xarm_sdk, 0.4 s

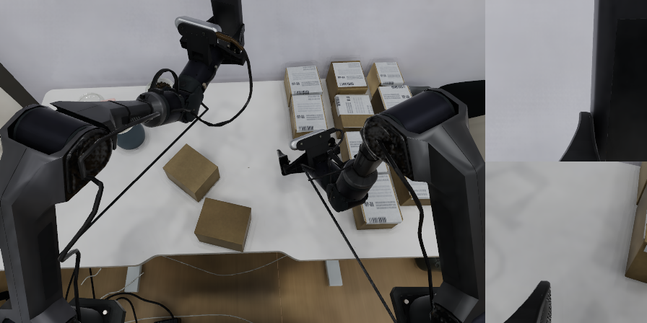R 403 -136 101, 82 27 -51, 34 -94 6, 99. L 567 32 344, 90 -43 7, -43 -90 0, 62. Camera -1 3 770, 48 1 -88, -3 -100 -3
right.set_servo_cartesian([402.6, -136.3, 101.0, 173.6, -59.3, 25.6])
right.set_gripper_position(846)
left.set_servo_cartesian([566.8, 32.3, 344.0, -1.4, -85.7, 155.9])
left.set_gripper_position(528)

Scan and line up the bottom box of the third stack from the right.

right.set_servo_cartesian([340.3, -97.6, 114.9, 174.8, -56.0, 41.2])
right.set_gripper_position(850)
left.set_gripper_position(381)
